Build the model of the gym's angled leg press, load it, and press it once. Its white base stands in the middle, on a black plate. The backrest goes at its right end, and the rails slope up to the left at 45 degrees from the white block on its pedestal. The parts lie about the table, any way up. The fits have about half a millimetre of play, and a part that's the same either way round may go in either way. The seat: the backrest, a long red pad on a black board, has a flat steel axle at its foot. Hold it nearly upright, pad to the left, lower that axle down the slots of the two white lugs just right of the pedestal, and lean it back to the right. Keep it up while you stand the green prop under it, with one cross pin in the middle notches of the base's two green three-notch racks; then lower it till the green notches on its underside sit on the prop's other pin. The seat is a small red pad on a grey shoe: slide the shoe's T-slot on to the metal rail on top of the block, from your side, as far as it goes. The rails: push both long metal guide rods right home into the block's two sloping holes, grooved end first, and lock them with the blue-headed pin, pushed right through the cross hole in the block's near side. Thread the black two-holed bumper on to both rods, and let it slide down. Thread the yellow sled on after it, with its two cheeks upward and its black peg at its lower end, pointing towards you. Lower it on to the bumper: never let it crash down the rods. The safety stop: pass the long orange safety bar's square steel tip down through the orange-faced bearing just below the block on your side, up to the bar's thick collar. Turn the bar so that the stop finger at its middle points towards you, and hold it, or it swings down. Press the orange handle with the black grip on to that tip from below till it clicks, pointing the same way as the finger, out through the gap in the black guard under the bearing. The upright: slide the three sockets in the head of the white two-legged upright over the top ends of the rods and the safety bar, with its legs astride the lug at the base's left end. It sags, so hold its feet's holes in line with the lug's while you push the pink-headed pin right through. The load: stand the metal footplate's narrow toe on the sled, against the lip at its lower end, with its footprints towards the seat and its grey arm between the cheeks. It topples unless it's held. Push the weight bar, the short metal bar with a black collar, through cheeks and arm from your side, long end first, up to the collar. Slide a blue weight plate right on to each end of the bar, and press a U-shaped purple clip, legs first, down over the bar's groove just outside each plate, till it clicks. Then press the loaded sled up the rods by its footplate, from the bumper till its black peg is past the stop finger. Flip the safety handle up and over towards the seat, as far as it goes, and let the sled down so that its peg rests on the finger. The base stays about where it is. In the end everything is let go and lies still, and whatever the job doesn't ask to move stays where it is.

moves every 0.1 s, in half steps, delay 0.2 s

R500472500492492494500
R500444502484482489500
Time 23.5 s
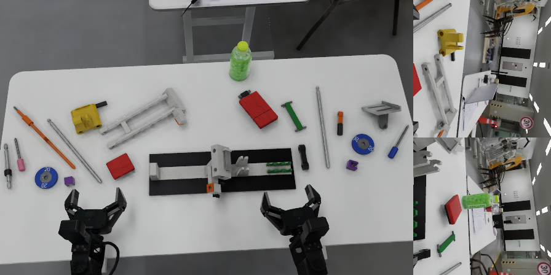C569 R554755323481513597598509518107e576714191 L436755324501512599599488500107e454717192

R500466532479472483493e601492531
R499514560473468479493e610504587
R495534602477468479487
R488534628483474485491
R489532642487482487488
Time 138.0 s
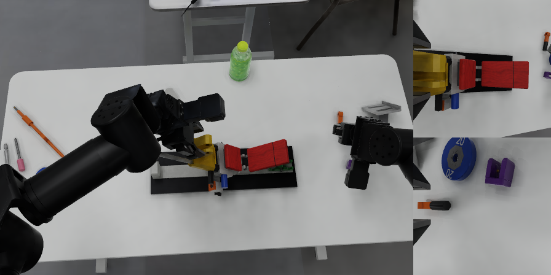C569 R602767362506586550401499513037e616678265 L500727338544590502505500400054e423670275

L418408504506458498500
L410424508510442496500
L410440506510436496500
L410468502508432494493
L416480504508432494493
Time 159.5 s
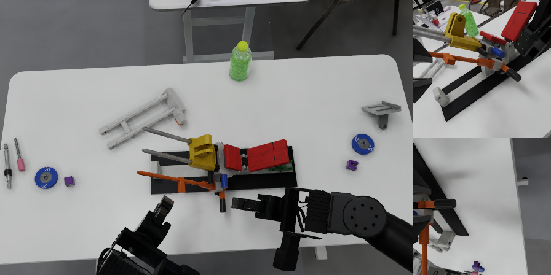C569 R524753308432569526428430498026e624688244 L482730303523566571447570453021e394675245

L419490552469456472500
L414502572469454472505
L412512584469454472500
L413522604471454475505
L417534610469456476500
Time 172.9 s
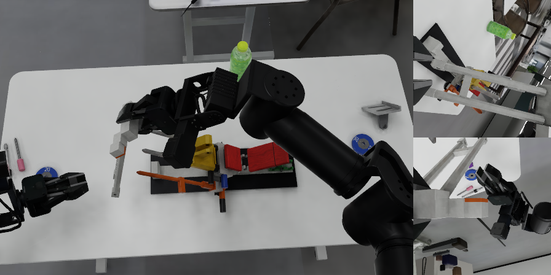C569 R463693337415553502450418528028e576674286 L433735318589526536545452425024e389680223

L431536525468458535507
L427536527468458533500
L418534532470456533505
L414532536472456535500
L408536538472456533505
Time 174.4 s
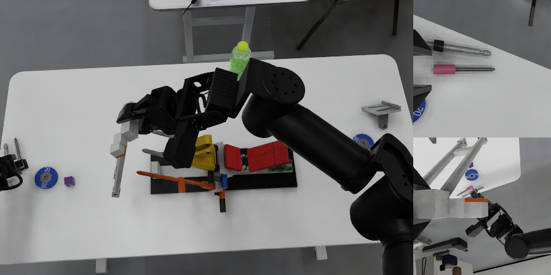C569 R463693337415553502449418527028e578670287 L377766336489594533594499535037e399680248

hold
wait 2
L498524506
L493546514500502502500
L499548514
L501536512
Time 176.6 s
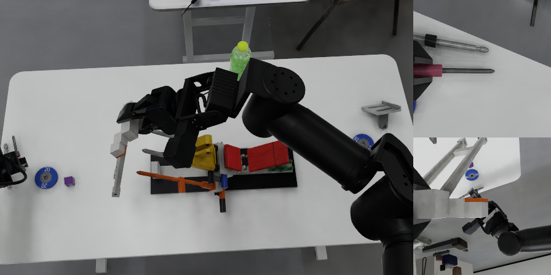C569 R463693337415553502449418527028e578670287 L377768339488594532593499536016e403680253

hold
hold
R492514498515500489490 L514474491503504486490
R486528497531498477490 L531450483507506470490
R481544489539494474490 L560454465512506459490
R477556487539494474490 L591476446512508455490
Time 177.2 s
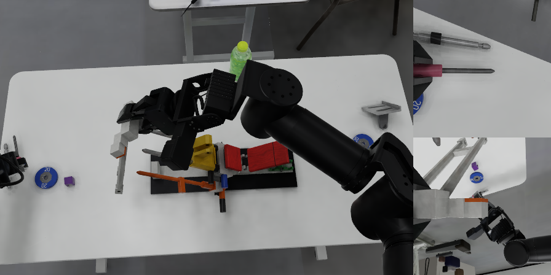C569 R463696338418557507445419522028e578670287 L380765337496594533594492534016e400680249

R493560486531496477490 L616502425510510456490
R509554488527496481490 L620510422508508458490
R514534497515498489490 L626518416506508460490
R506514496 L626520418508508462490
L630522420508508464490e506532420
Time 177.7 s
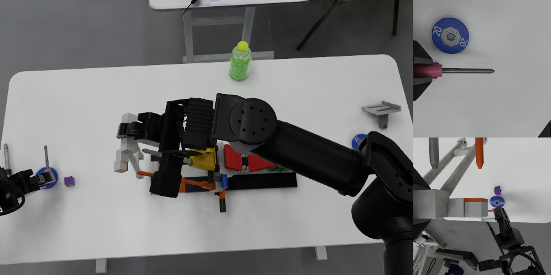C569 R461707336430568522430428498028e577669288 L403759327530586542586457526016e392681231

L630522420506508464490e515538429
L636518426508508460490
L634518428508508460490
L635520430508508458490
Re504488504 L637520434508508456490
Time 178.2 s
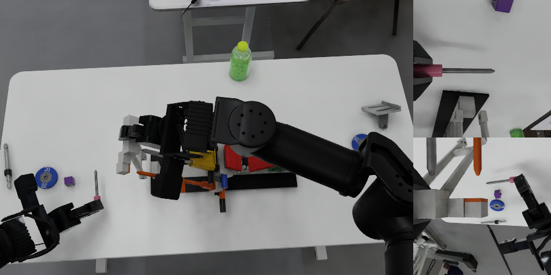C569 R462709336431568523429429497028e578669288 L435763309558568545569430516016e393688213

Re504488504 L627520448508508452490
L616514462510510450490
L572510503508506462490
L542504534505504472490
L514498537505502486490
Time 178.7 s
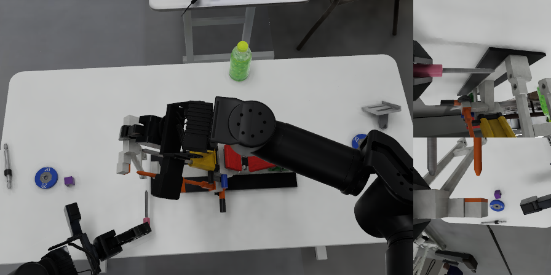C569 R462709336431569523429430497028e578668288 L467767296582536544538407505016e403700206

L507498516502500494490
hold
hold
hold
hold
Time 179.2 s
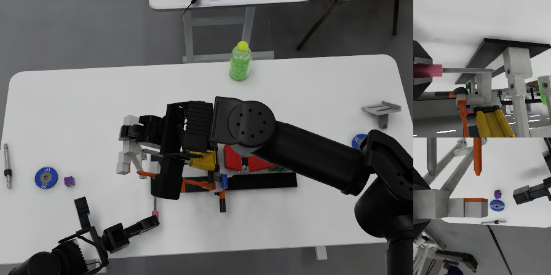C569 R462709336431569523429430497028e578668288 L472768300587525544526404502016e408704213

hold
hold
R504508500
R508514500
R510516498
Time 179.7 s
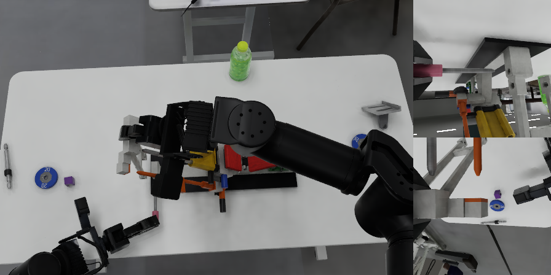C569 R462709336431568523429429497028e578668288 L472767300587524544526403502016e408704213

R508512498
R508510498
R508510498
R506510498
R504508498
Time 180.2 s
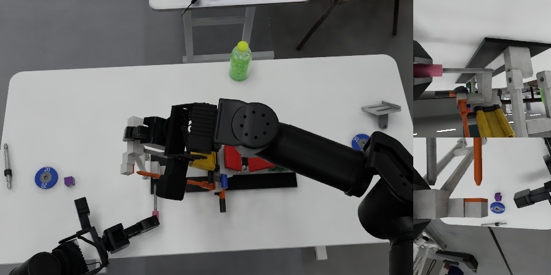C569 R464711336431568523429429497028e580669288 L472767300587524544526403502016e408704213

R502506498
R502504498
R502504498
R502504498
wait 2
R500500500502500500490
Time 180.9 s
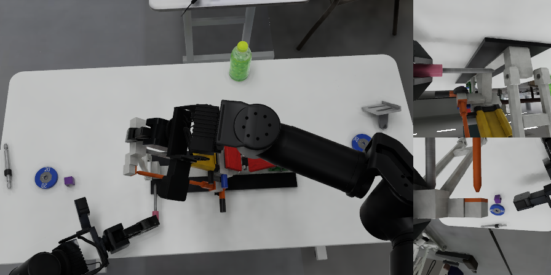C569 R465712336431568523429429497028e581669287 L472767300587524544526403502016e408704213

R502500500
R502502500
hold
R502504502
R504504502
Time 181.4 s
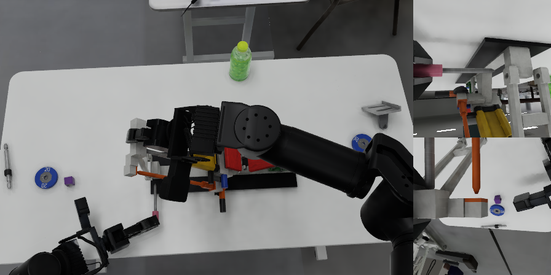C569 R465713336431568523429430496028e581669287 L472767300587524544526403502016e408704213

R506504502e506492502
R504502502e504490502
hold
hold
hold
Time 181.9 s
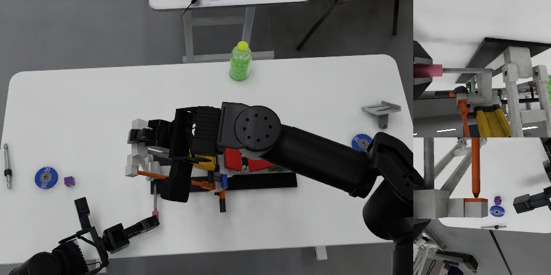C569 R466714336431568523429430497028e582669287 L472767300587524544526403502016e408704213

hold
R504500502
R508502502498500500490
R512504503
R514506503498500498490
R512508503
R510510500
R506508500
